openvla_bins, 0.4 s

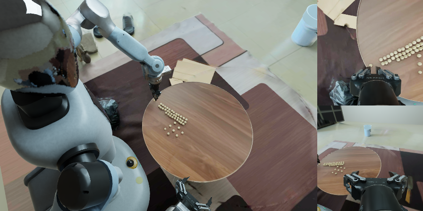R 160 309 848, 56 -22 80, 73 59 -34, 104. L -20 -41 1326, 0 52 86, 43 77 -47, 18. Camera 1152, 0 -51 -86

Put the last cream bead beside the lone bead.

128 128 128 128 128 128 255 127 126 131 128 128 128 47
